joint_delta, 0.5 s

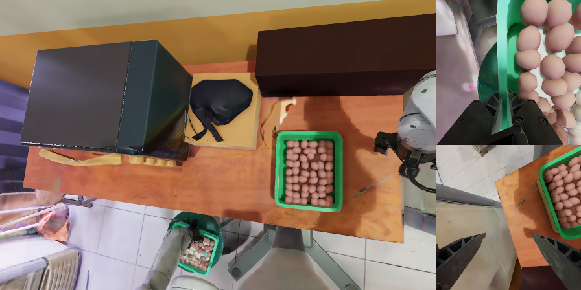R joints -117 67 103 -102 37 -42 69, 337 -271 217, -22 -21 -95, 36 89 -28, 81. L joints -50 42 105 -68 55 -13 -22, -1 461 -315, -1 1 -100, -97 26 1, 4. Camera 290 -6 855, 13 30 -95, 3 -95 -30

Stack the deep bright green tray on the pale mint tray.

R500500500500500500500501 L885326250237394541507496
